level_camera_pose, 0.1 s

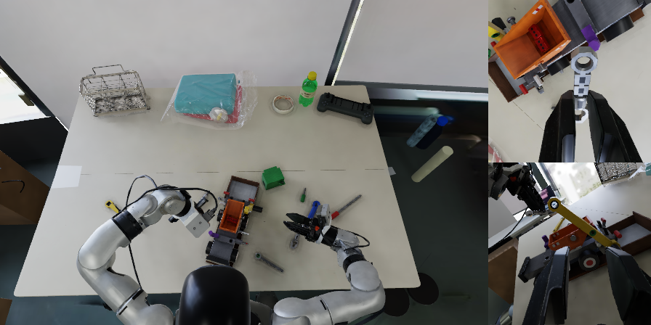R 134 867 285, -92 0 40, 35 45 82, 29. L -118 850 286, 35 93 5, -72 31 -62, 11. Camera 995, 1 88 48, 100 -1 0
R534717321408500540535545582029 L470713322535593505428531438011

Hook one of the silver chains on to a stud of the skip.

R534717321408500540535545582030 L459723322503598518415512448000
